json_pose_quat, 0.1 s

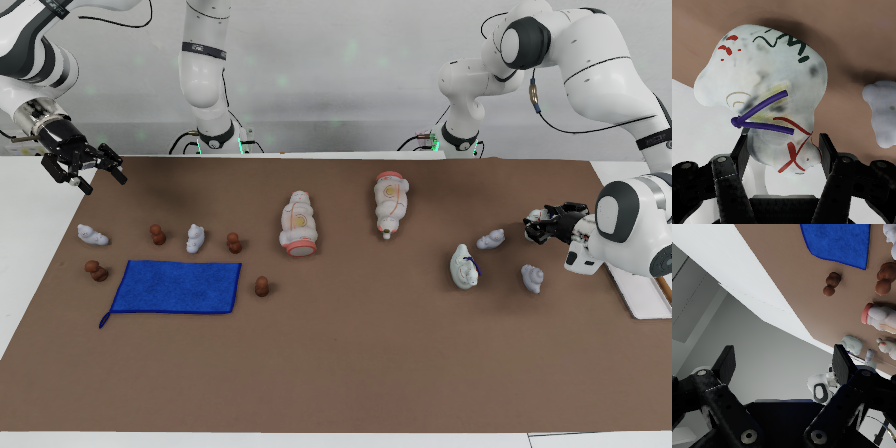R 481 -510 261, 58 69 -45, -80 34 -50, 84. L 438 503 105, -77 -14 -62, 42 -85 -33, 62. Camera 1036 -40 875, -59 2 -80, 1 100 2
{"right": {"position": [0.481, -0.510, 0.261], "rotation": [0.521, -0.568, 0.633, 0.074], "gripper": 0.084}, "left": {"position": [0.438, 0.503, 0.105], "rotation": [0.056, -0.858, -0.270, 0.434], "gripper": 0.062}}

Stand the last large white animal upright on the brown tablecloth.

{"right": {"rotation": [0.521, -0.568, 0.632, 0.075], "gripper": 0.085}, "left": {"position": [0.444, 0.511, 0.094], "rotation": [0.070, -0.830, -0.223, 0.507], "gripper": 0.022}}
